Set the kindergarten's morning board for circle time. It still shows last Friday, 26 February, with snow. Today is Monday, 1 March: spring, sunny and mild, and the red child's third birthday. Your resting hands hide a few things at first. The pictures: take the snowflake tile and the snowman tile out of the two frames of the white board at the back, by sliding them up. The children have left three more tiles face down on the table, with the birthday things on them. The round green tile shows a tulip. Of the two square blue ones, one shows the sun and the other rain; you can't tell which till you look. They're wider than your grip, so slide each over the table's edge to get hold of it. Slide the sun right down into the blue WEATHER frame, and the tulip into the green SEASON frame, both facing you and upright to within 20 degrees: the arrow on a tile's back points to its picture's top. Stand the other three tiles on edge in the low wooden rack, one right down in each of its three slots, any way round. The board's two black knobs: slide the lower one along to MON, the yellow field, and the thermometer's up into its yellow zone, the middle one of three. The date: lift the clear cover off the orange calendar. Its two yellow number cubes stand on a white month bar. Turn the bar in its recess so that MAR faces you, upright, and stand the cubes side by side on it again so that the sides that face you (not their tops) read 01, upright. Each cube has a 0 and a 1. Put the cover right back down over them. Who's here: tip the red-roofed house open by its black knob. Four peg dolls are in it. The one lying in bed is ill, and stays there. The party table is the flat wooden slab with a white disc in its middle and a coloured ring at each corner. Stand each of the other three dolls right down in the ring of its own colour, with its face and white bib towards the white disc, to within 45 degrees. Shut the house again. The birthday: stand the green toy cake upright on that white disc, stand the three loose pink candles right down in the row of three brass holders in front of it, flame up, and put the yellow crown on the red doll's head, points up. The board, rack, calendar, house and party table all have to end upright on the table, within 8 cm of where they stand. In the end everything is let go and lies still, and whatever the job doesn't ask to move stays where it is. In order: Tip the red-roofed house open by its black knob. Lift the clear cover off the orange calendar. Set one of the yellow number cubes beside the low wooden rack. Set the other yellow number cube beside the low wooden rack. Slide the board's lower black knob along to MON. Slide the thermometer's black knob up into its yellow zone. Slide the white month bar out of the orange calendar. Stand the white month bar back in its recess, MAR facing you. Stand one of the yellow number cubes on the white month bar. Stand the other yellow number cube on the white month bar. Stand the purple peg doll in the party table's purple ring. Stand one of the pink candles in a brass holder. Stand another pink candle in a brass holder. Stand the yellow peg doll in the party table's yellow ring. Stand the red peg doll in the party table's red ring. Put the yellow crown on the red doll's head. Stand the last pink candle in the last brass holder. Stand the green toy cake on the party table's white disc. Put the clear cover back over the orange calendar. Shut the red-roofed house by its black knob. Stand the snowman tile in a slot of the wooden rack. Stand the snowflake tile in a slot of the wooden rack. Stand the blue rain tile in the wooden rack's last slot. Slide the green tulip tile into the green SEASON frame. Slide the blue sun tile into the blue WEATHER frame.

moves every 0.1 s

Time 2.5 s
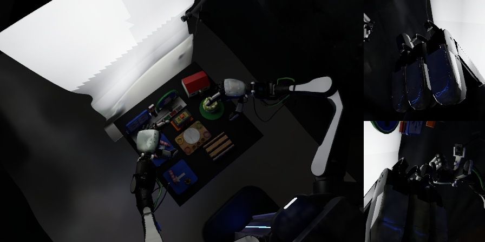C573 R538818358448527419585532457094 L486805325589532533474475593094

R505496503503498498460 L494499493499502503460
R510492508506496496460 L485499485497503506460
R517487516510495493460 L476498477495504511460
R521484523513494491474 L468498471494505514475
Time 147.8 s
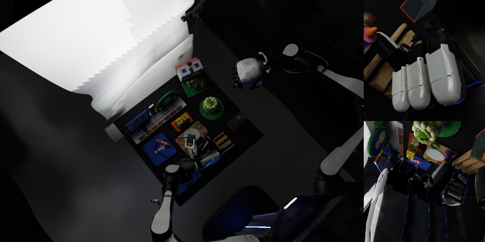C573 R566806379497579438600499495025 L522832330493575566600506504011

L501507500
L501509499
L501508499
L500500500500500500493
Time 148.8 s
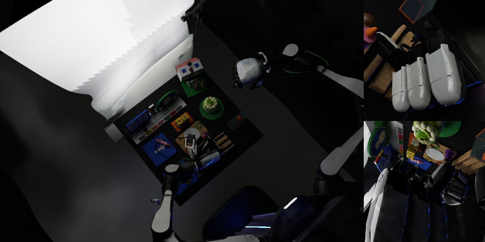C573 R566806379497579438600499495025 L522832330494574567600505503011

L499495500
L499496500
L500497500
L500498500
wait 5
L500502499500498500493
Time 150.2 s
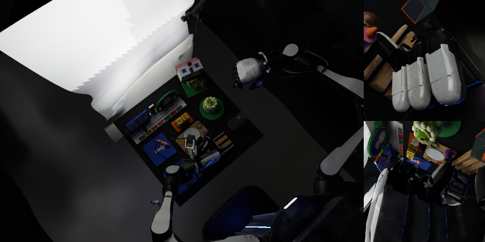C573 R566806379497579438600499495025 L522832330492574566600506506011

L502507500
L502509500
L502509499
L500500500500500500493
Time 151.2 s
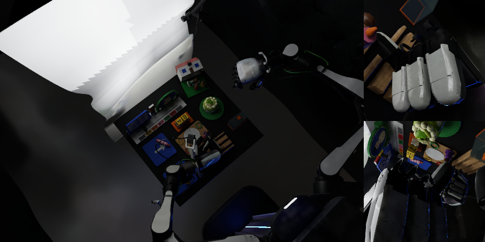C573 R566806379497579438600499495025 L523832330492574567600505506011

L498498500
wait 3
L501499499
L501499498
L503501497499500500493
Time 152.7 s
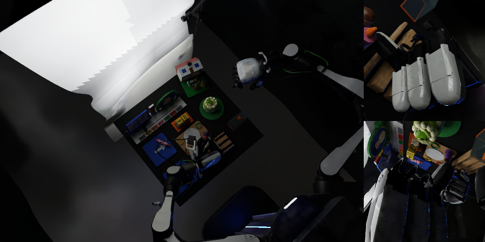C573 R566806379497579438600499495025 L523834329493574566600504506011

L500506500
L499505499
L499504499
L500503500
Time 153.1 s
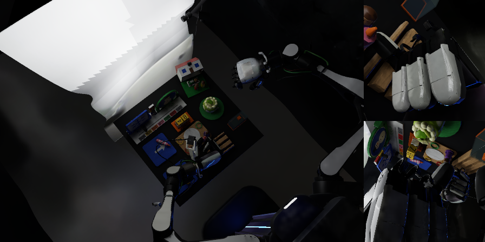C573 R566806379497579438600499495025 L523835330493574567600504506011

L500503500
L500503500
L499503500
L500500500
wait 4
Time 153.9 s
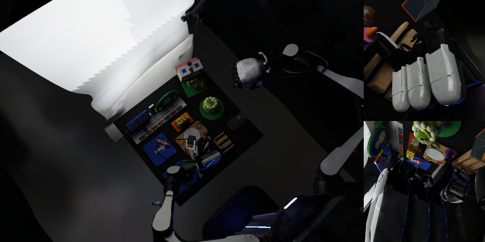C573 R566806379497579438600499495025 L523835330493574566600504506011

L499500500500500500514
L500500500500500500514
L500500500500500500510
L501498500501501499506
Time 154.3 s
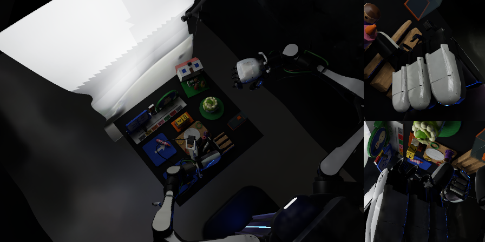C573 R566806379497579438600499495025 L523836329492575566600505507015

L501497500501501499505
L501498501501500499505
hold
L499494500
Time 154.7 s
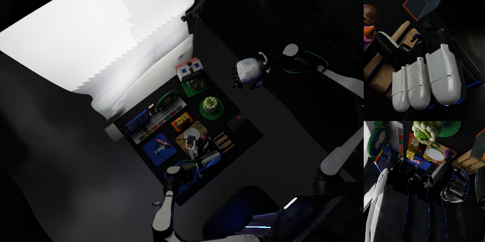C573 R566806379497579438600499495025 L523835330493575566600504506016

L497490500
L496475504503498499500
L494461508505496498500
L489452513508491495509
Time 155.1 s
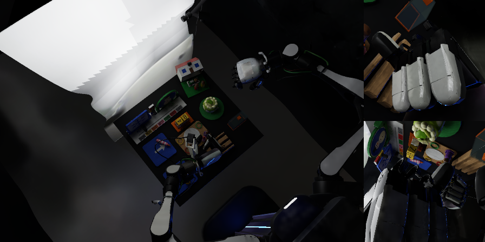C573 R566806379497579438600499495025 L522826332493572569600501510017

L484449517511487494509
L478456516509484493508
L476463514508483492506
L473471512506482493505
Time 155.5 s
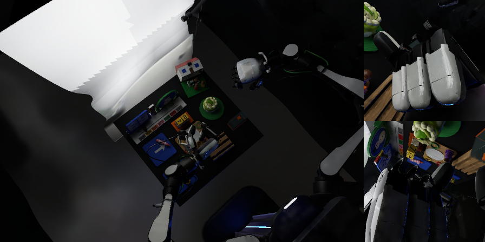C573 R566806379497579438600499495025 L514809338483564575594488531022

L472476510503482492500
L470483506501482492500
L469487504501482493500
L468496500498481493500
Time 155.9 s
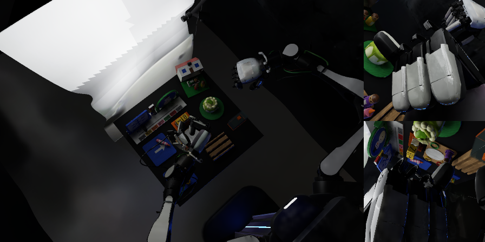C573 R566806379497579438600499495025 L502803341471565570582478554022

L469502498496481493500
L471511494493483493500
L473517491492483493500
L478524488490484493500
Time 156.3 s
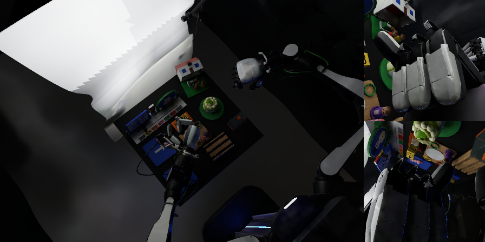C573 R566806379497579438600499495025 L489807340461573556563477574022

L484531486488486492500
L487532485488489494500
L488532485488490494500
L490527487490492496500
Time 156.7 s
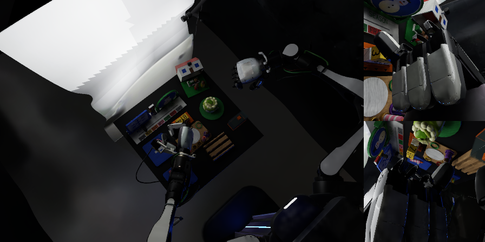C573 R566806379497579438600499495025 L483819334460584537548485586022

L494526488491494496500
L497526488492495497500
L497524489492495498500
L499521491493496497500
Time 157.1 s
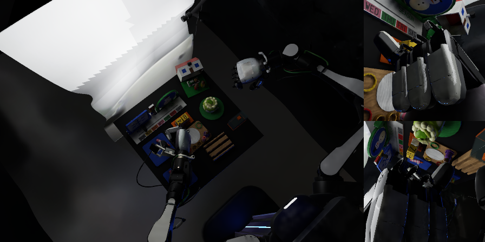C573 R566806379497579438600499495025 L481828329461589524541493591022

L500516494495498497500
L500513495496499499500
L499510496497499500500
L500509497
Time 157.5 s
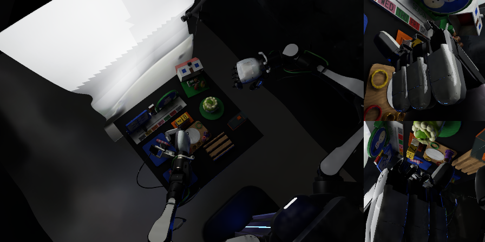C573 R566806379497579438600499495025 L480832327462590519539497592022

L501508497498499499500
L500508497
L500508497498499500500
L500508497
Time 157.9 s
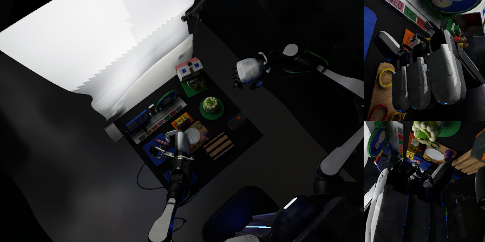C573 R566806379497579438600499495025 L480835326462591516538499593022

L501505499
L501502500
hold
hold
L501504501
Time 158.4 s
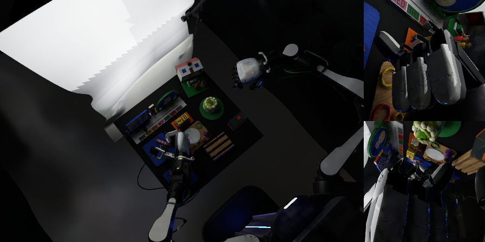C573 R566806379497579438600499495025 L480836326462591516538500593022

L500508502
L501507501
L501507501500501499500
L501507501
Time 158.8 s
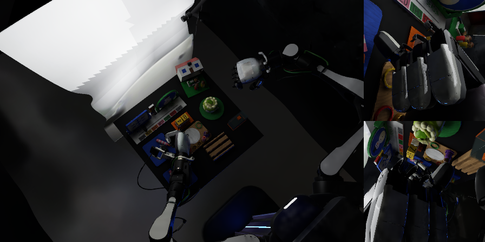C573 R566806379497579438600499495025 L480839326463591516538499592022

L499508501
L500508501
L501506501
L501505500
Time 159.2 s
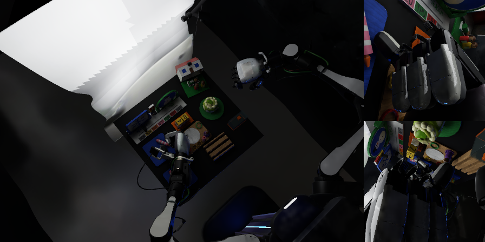C573 R566806379497579438600499495025 L480841326463591516538499592022

L501504500
L501503500500500500477
L501503500500501500477
L501502500499501500487
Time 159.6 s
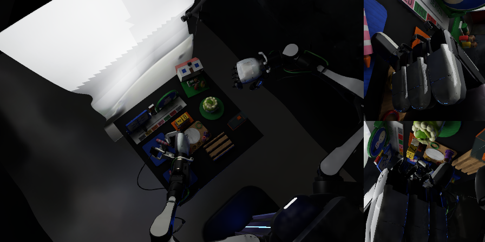C573 R566806379497579438600499495025 L480841326462591517539499592012

L501502499499500500492
L501501499500500500492
L501501499500500499492
hold
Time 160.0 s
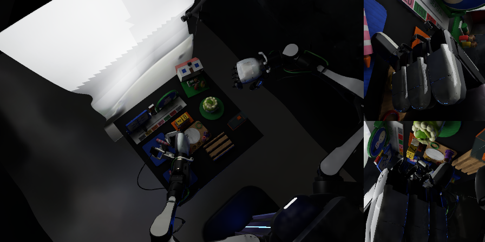C573 R566806379497579438600499495025 L480841327462591517539499592012

hold
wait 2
L499496499
L497492499
L500486500500499498492
